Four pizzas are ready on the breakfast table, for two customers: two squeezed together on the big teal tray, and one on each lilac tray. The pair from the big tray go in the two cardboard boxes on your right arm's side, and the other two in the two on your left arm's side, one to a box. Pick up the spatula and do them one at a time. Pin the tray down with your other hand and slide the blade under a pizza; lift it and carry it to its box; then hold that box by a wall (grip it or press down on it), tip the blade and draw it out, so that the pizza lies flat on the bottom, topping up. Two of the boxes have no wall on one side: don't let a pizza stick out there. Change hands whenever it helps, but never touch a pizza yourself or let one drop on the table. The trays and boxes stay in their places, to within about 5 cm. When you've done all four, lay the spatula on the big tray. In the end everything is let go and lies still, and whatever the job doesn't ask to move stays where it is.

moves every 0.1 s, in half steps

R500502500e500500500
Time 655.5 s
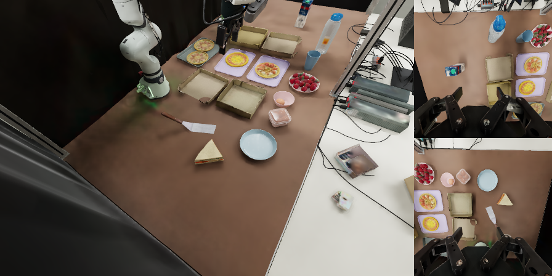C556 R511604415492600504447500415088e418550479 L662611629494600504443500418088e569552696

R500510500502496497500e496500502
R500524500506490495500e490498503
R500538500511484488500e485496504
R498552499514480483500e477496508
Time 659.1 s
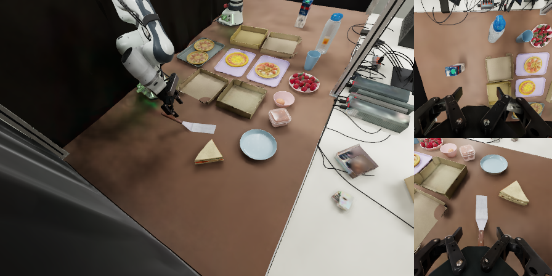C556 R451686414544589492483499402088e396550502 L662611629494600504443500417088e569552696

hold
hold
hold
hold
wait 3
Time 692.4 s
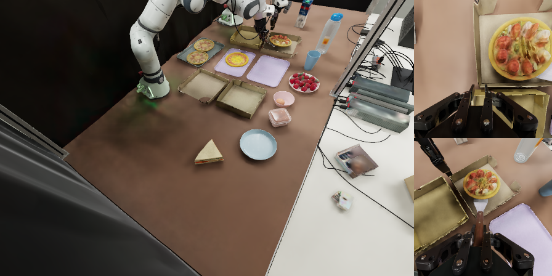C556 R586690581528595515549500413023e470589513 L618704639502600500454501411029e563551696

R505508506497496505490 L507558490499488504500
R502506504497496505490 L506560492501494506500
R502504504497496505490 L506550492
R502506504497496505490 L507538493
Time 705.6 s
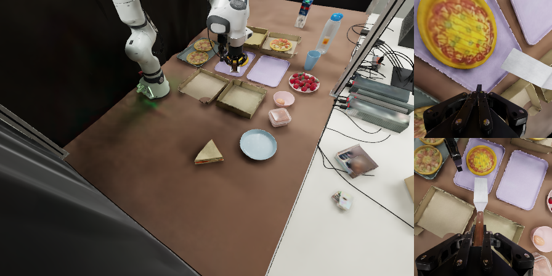C556 R527677484503599515599499484023e423551487 L511708549493595470529473408001e545572652

R498514506 L500534500503502500500
R497520508 L498546499
R499524509 L497552498
R500528510 L496546492
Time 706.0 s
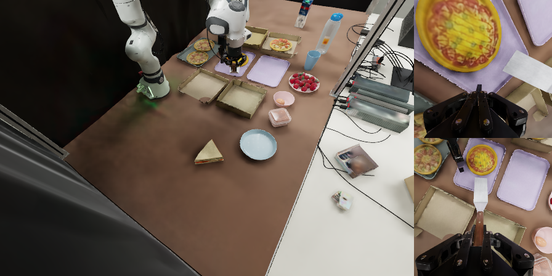C556 R526679485504599515599499484023e424551487 L512713551493596472529475408001e544574650

R502532511 L494538488
R502532511 L492528487
R502534514 L494522488
R504532515 L494518488
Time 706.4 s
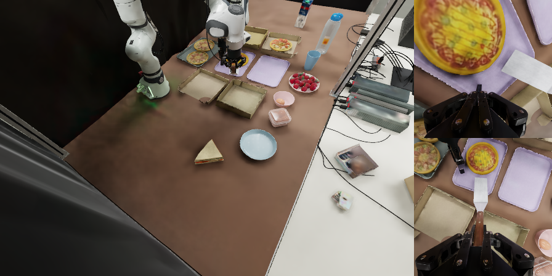C556 R526683487504599515599499484023e425551487 L512717551493596472528475407001e543577648

R503532517 L495516489
R504532522 L495514489
R506532526500502500490 L495514489
R507530532 L494512491
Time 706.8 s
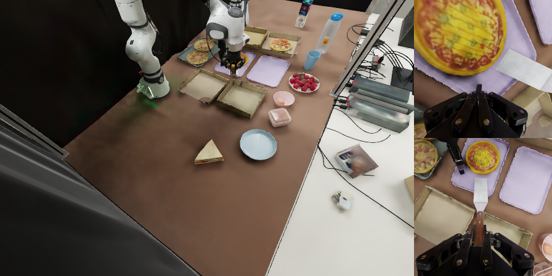C556 R526687489504599515599498485023e428552487 L512718550493596472528475407001e543578647

R509526536 L494510491
R508522540 L494508491
R509520543 L494508491
R507518539 L494508491
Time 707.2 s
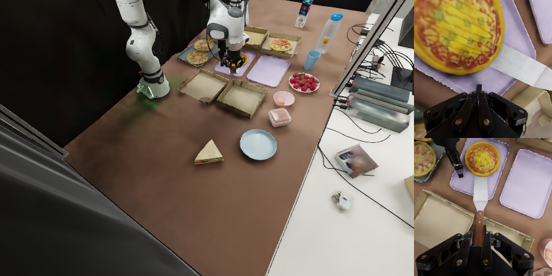C556 R527689495504599515599498485023e429552488 L512718550493596472528475407001e543578647

R507516535 L495508494
R506514529 L496510495
R509512526 L498510499
R509510526 L500510500
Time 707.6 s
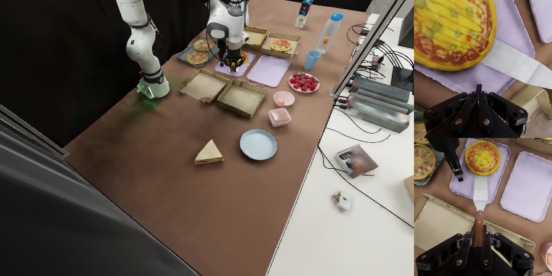C556 R527689498504599515599498484023e430553489 L511718549493595471528474408000e543578647

R508510520 L499510502
R509508519 L499510502
R510508517 L499510502
R510508514 L499508502
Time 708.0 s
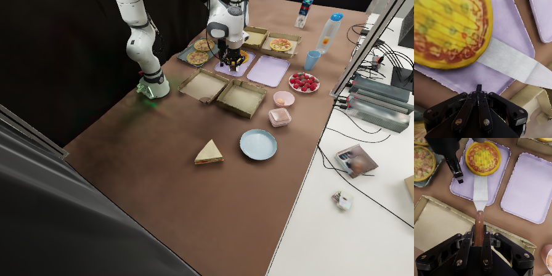C556 R527690500504599515599498484023e430553489 L511718549493595470528474408000e543578647

R509508511 L500508503
R510508510 L500510503
R509508509 L500508503
R510508507 L500508503
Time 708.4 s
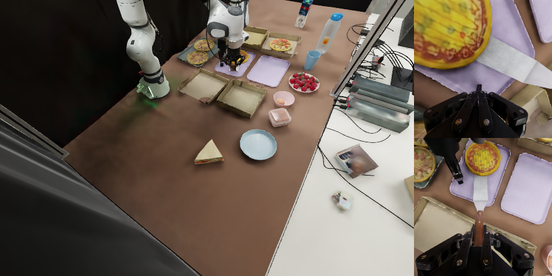C556 R527690501504599515599498484023e430553489 L511718549493595470528474408000e543578647

R508508506 L500508503
R506506502 L500508503
R504504498 L500508503
R501500496 L500508503
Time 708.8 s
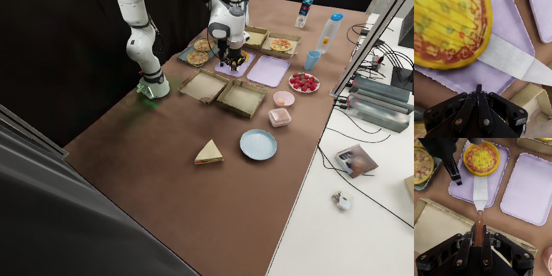C556 R529691502504599516599499483023e432553489 L511718549493595470528474408000e543578647

R499498494 L500508503
R498496496 L500508503
R496496495 L500508503
R496498495 L500508503
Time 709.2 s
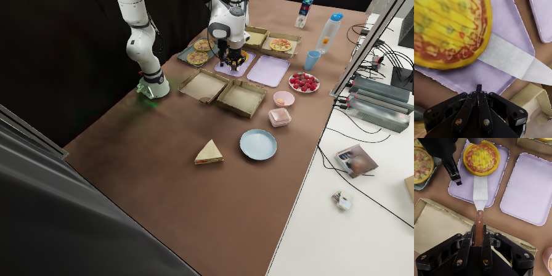C556 R529691502504599516599499483023e433554489 L511718549493595470528474408000e543578647

R496498495 L500508503
R496498495 L500508503
R496498495 L500508503
R496498495 L500508503
R497498500 L500508503
R500500507 L500508503
R501502526502500501490 L500508503
R504504542504500501490 L500508503
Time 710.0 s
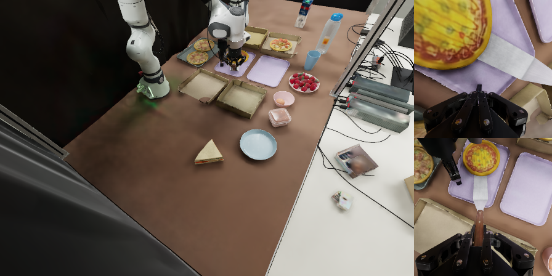C556 R529691503504599515599499483023e433554489 L511718549493595470528474408000e543578647

R509508563507500500490 L500508503
R513512578508500499490 L500508503
R518516589511500498490 L500508503
R520520596513502499490 L500508503
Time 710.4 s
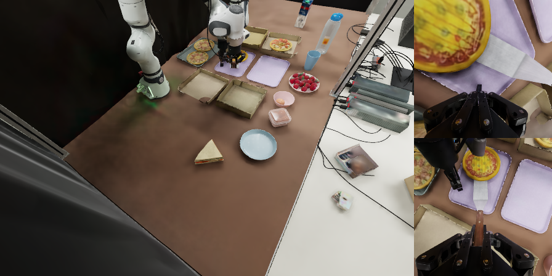C556 R529692511504599516599499485023e434554491 L511718549493595470528474408000e543578647

R520522596517502500490 L500508503
R524522593518502498490 L500508503
R523522585518502498490 L500508503
R522522579517502497490 L500508503
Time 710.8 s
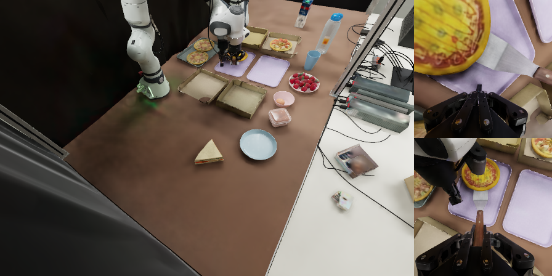C556 R531694521504598521599499483023e437556492 L511718549493595470528474408000e543578647

R520518566516500499490 L500502503
R517514552514498498490 L500496503
R514508532514498498490 L499474502
R512506518517498497490 L499454502
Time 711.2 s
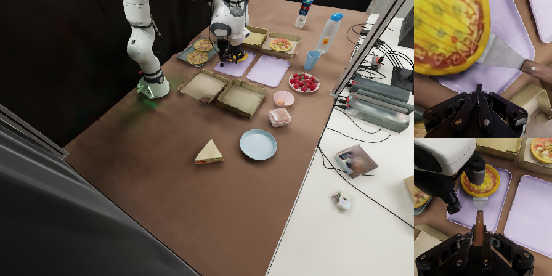C556 R532696528505596526599500483023e441557492 L511718549493595470528473408000e543578647

R508504506521498495490 L496424499
R507502497523500495490 L494398498
R505492489525500496490 L493376500
R501482488523500495490 L493366503
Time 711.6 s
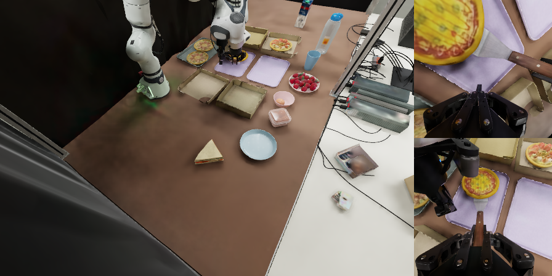C556 R533697526506594534598500483023e441558491 L509709545493595469529472408000e543575649

R498478496520498497490 L497390510
R496456499517498497490 L496394512
R493434503517498497490 L495398511
R495416504515498496490 L493402510504504501500
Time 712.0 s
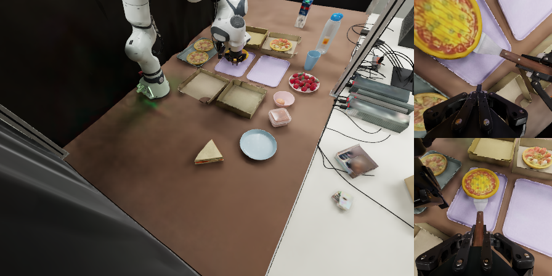C556 R533695522506592539598501483023e440557489 L507697544493595469529472409000e544570654

R496404502515498496490 L493404510504504501500
R497416505513498495490 L498422513504504501500
R494432508512498497490 L500438517504504501500
R495454511511500495490 L503456520504504501500
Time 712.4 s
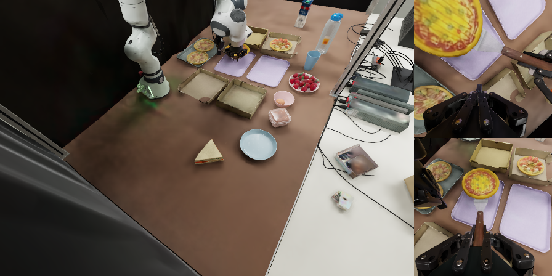C556 R533686521507591541599500483023e435554489 L506689542493595468529471409000e544568657

R495470514510500497490 L504466522506504502500
R494478515510500497490 L505470523506504502500
R492480514510498497490 L504470522506504502500
R492480514510498497490 L505470521504504501500
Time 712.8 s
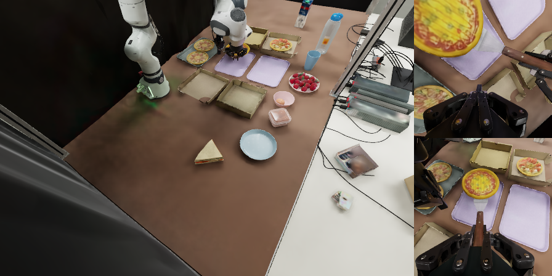C556 R533685521507591541599500483023e434554489 L506689542493595469529472409000e544568657

R492478514510498497490 L504470522504504501500
R495480511507500497490 L504472518
R495482507 L506478516
R496488502 L504488515
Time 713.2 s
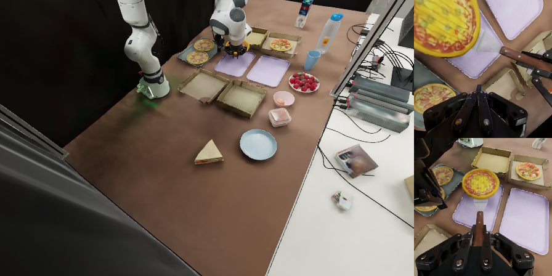C556 R532683523508589544599500483023e432553489 L506685544492595470528473408000e545566660

R497494500 L503500512
L501506508
L499508502
R502504501 L498504496
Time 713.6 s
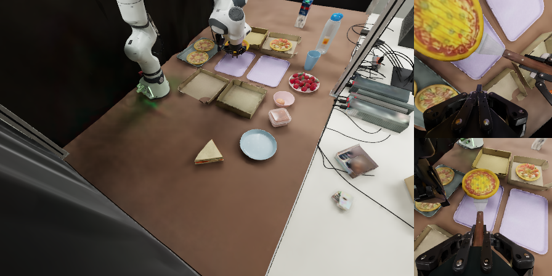C556 R532682523508589545599499483023e431553490 L507685546493596471527474407000e545565661

R503504500 L497502493
R503504500 L499500492
R503504500 L499500492
R503504500 L499500492
R503504500 L499500492
R503504502 L499502494
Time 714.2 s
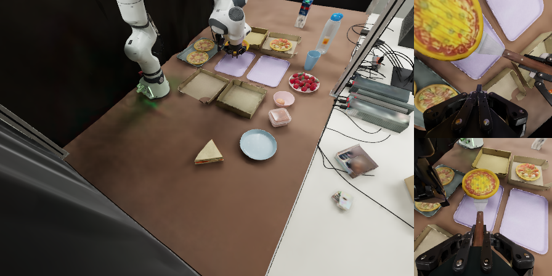C556 R532682523508589545599499483023e431553490 L507685546493595471527474407000e545565661

R503504502 L499502494
R503504502 L499504494
R503502502 L500504497
R503502502 L504500501500502503500
R503504502 L509496504
R503502502 L522482518502508504514
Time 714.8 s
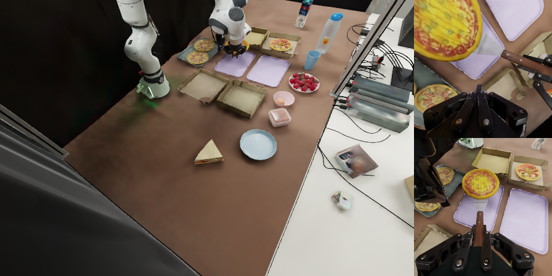C556 R532682523508589545599500483023e431553490 L508685545491595471527474407001e546564661

R503502502 L531472532503512507500
R504502501 L544456549504516508506
R504500501 L557442565504518508494
R505500506 L565434578505518506500
